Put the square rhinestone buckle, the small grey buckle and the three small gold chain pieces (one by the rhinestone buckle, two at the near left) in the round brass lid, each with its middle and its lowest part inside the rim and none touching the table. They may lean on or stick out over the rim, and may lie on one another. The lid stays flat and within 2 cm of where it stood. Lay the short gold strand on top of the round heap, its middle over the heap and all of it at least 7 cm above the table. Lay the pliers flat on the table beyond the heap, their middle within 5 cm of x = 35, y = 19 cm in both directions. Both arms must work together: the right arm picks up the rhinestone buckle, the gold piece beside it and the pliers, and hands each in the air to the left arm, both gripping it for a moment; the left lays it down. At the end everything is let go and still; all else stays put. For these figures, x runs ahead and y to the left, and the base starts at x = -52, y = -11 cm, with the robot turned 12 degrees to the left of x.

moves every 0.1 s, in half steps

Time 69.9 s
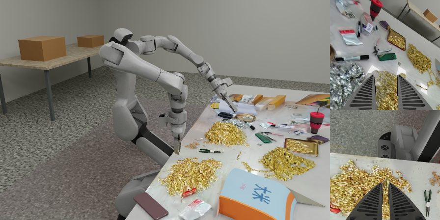C520 R514685604502598519526481595016e443569576 L612674728555570454486454412059e512569813 E500533

R548490572507578514500 L429478404476518515495
R546488566507570514500 L425482407476518517495
R544488561506562513500 L420486409477518519494
R540492560506558513500 L416490411479520518500
R539492563506558513500 L411496414479520518494
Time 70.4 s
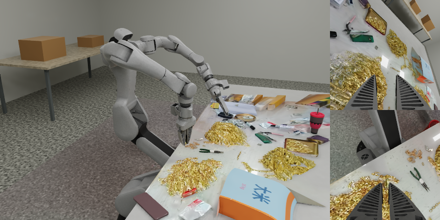C520 R525682623503597526578481560016e449565577 L594670705536565433481435426051e513568812 E500533

R539492565507558514500e530508507 L408500418477520521494
R537492563508558516500e535510509 L403506422478520522494
R528498562508558518500 L403510428481520524494
R528498556506552517500 L399514429481520524494
R528498552505546515500 L399514429480520522494
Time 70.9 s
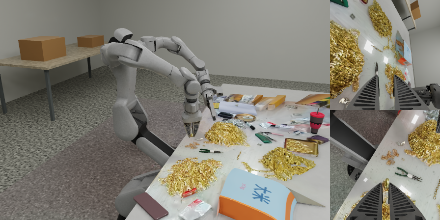C520 R535678641505595532599492508016e459566580 L569670684510553416484418446038e520571806 E500533

R523500543505538513500 L400514431480518522494
R517500536504532511500 L400514433479518524494
R516500528503526509500 L406514437480518522494
R512500523503520508500 L412514442483516519494
R506502513501510504500 L430516444486512515494
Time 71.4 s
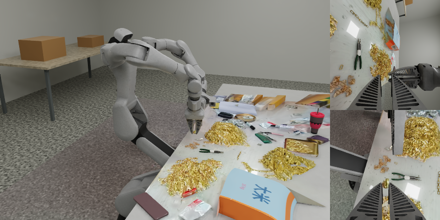C520 R539678649506594535599500484016e466566583 L547672669490538408492408463026e528578797 E500533

R501502504 L445518445489508512495
R503500501 L465516449494504506500
L477514453495504504500
L487512462
L491512467e509520482
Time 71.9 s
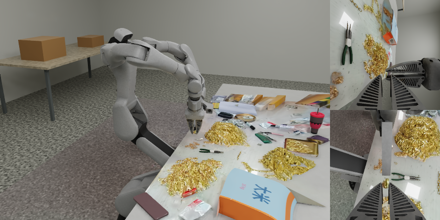C520 R539678649506594534599500484016e466567584 L541676659485533407495406467023e533583789 E500533

L495510468
L493518473
L494512483
L497502492
L501500497500498500495
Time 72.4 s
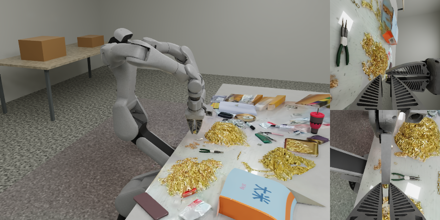C520 R539678649506594535599500484016e466567584 L540678654485533407495406468021e534586786 E500533

L501500497500498500495
L502500499500500500494
L500500500500500500494
L499500498500500500494
L499498498500500500495
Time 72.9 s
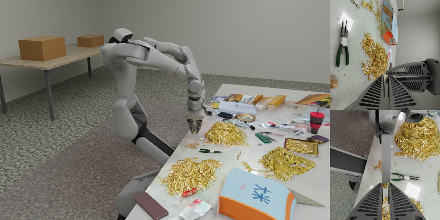C520 R539678649506594535599500484016e466567584 L540678654485533407495406467009e534586786 E500533

L499500498500500500495
L499500498500500500495
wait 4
L500500500500500500507
hold
hold
hold
R500500500500500500514 L500502500
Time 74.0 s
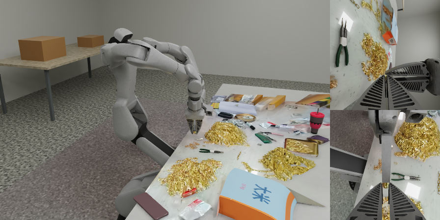C520 R539678649506594534599500483019e466567584 L540677654485533407495406468003e534586786 E500533

R500500500500500500514 L502502499
R498494494500500500509
R497490486
R498484475 L504498518
R498482469499498498500 L508496535
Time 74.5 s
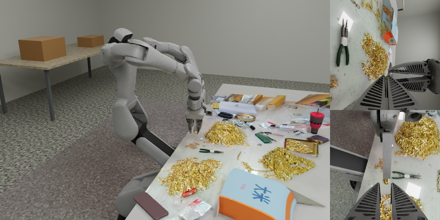C520 R538676646505594535599501484029e464566583 L540677655485533407495405468003e533585787 E500533

R498480463497492497500 L530494555506496494500
R496482457496486495500 L550490565511492490500
R496488457495480493500 L574484572516488484500
R495494461493478492500 L591484574521484480500
R492500465492474490500 L607480582524480477500
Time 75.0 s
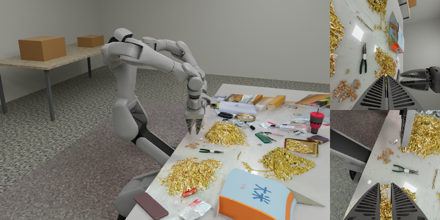C520 R536674637504595531600496499029e459564581 L555676672498546411489412454003e526577799 E500533

R489502463492470490500 L617476586525478474500
R487504462492466490500 L620476590524478472500
R488504460490464491500 L622474589524478472500
R487504458491464493500 L619478592523476475500
R487504458491464493500e485512493 L617478593522474478500e464492531
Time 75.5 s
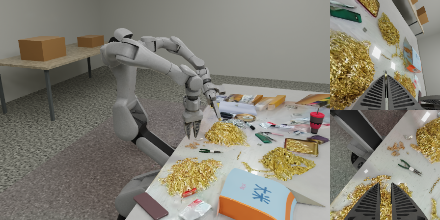C520 R533675627503597523595489530029e455564579 L584671694526562426483427433003e517570809 E500533

R487506456491462493500e485512493 L613488599523472481500
R484508461492462494500 L597510608523470488500
R482510460490462495500 L595510609520468491500
R481512458490462495500 L599504609518464492500
R483508457492462496500 L597512615518458496500
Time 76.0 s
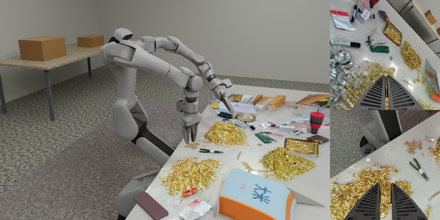C520 R530677616502599515578489561029e453566578 L608674721550571450500443418003e513570812 E500533

R484506459492462496500 L591516615515456499500
R483508457490462497500 L582524615511454500500
R481510458491462499500 L575534618510450503500
R482508462494464500500 L567542621507448502500
R482510466494466500500 L567542619506446500500
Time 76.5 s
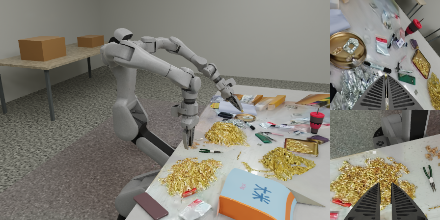C520 R527678605501600508554493584029e453566578 L628681750564575482536450422003e517572809 E500533

R483508470494470500500 L561548614506448498500
R486506473494472500500 L560548606504452494500e536538464
R489506474494474500500 L550558584504464494500e536546462
R488506477496476501500 L534582567503474497500
R487506481496480501500 L526576538501486497500
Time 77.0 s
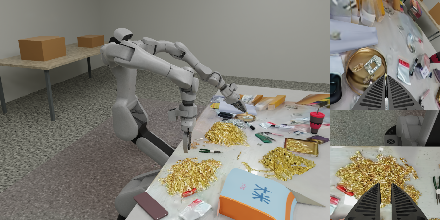C520 R525680598500600503534497594029e454567579 L641694772569572506558449436003e525580800 E500533

R488506483496482501500 L526562521501492497500
R492504488498486501500 L518554509
R492504488499488503500 L515546501
R493502492499494503500 L508526499
R495502498 L502510495
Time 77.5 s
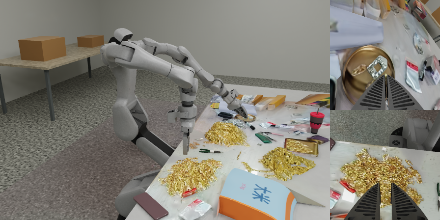C520 R524680596500600501525499597029e455567579 L645704774570571509560449438003e530586793 E500533

R496502499e497510499 L501500497500502500514
R496502501e497510497 L503498497500502500513
R490504501 L504498499500500500508
R492502501 L504496501
R496502499 L503496497
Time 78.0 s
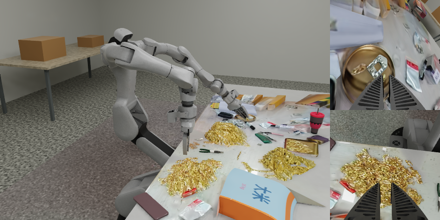C520 R524680596499600501525500597029e454568579 L645704774569572508559450437015e530586793 E500533

L502498499
hold
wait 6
L499482498
L499464496
L496442489502504499500
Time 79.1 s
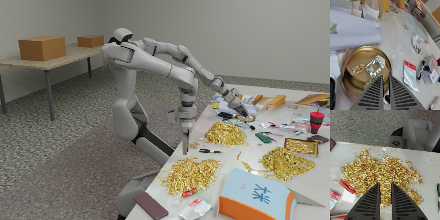C520 R524680596499600501525500597029e454568579 L644700773569572508560450437015e529584795 E500533

L494428483504506501500
L487428456511520507500
L482434430517534513500
L478456406522548516505
L477476396525556517505
